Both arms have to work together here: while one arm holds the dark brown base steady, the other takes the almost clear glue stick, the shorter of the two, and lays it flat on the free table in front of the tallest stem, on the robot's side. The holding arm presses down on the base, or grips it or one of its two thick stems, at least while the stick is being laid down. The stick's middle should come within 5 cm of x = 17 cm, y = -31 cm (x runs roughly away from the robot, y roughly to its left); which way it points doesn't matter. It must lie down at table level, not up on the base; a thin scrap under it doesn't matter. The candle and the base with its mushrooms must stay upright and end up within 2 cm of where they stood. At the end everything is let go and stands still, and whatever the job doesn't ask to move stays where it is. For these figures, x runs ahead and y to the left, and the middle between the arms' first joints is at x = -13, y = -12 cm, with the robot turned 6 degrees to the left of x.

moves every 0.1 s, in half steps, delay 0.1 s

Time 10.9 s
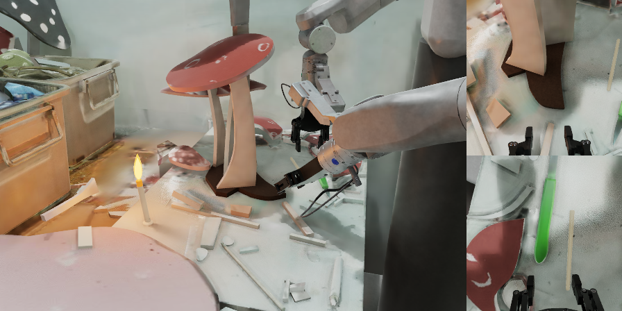C522 R546598500500600500401500485049e606493533 L527597445461567563585500552048e587517342

L502494492
L498494501
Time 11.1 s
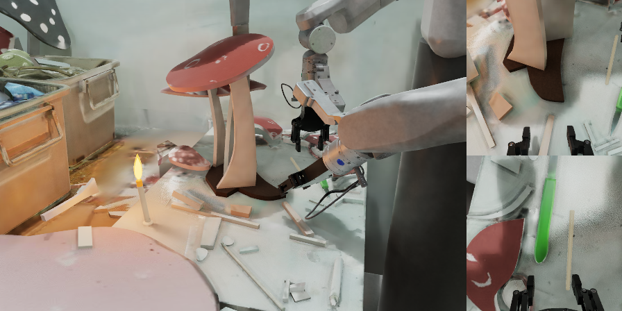C522 R546598500500600500401500485049e606493533 L528596444461568563585500552050e588517341

L498496501
L498496501
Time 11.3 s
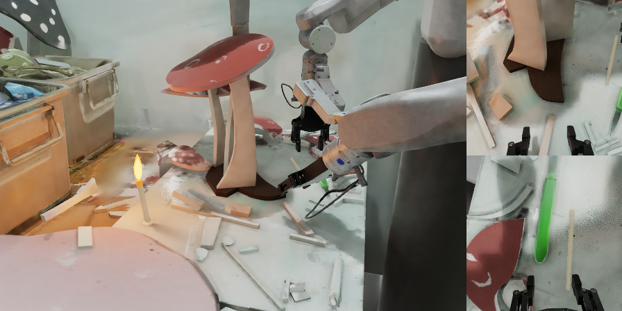C522 R546598500500600500401500485049e606493533 L528596444461567563585500552050e588517341

L498496501
hold
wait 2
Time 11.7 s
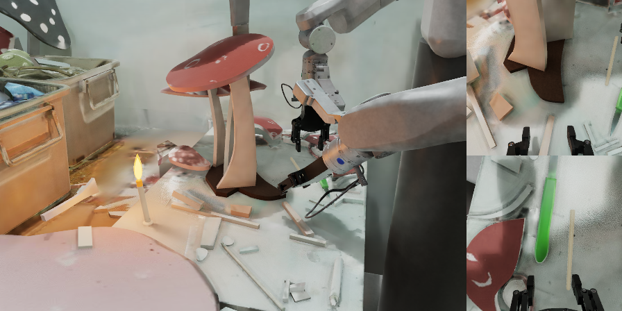C522 R546598500500600500401500485049e606493533 L528596444461567563585500552050e588517341

hold
hold
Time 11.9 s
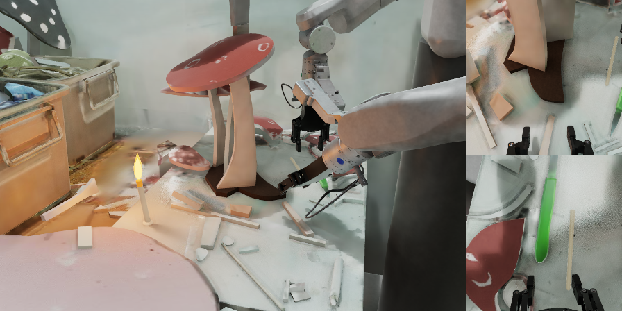C522 R546598500500600500401500485049e606493533 L528596444461567563585500553050e588516341

hold
hold
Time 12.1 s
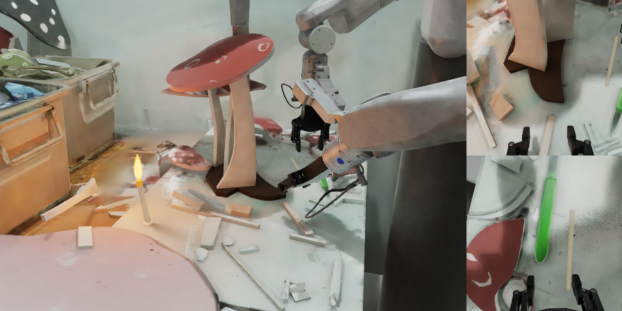C522 R546598500500600500401500485049e606493533 L528596444461567563585500553050e588516341

hold
hold
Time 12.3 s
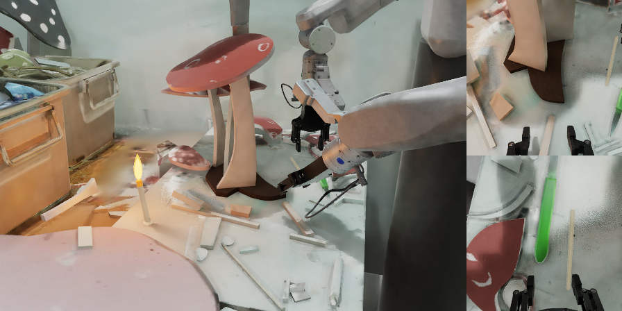C522 R546598500500600500401500485049e606493533 L528596444461567563585500553050e588516341

hold
hold
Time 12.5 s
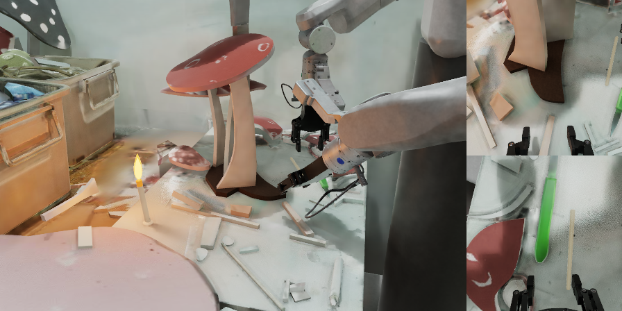C522 R546598500500600500401500485049e606493533 L528596444461567563585500553050e588516341

hold
hold
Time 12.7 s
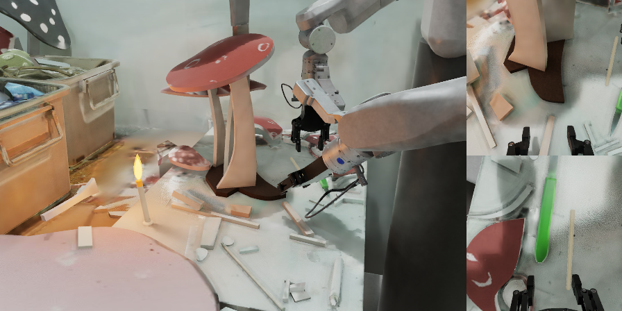C522 R546598500500600500401500485049e606493533 L528596444461567563585500553050e588516341

done
